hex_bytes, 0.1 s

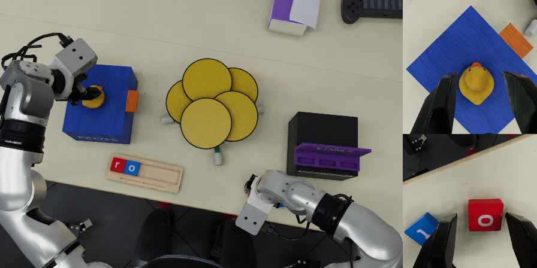R 131 829 59, -2 100 -4, -87 0 49, 46. L -229 691 274, 34 89 30, 67 0 -74, 44. Camera 846, 0 97 24, 100 0 0

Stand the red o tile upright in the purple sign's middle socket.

8607EF7C27D38218A8712800800800800800800783
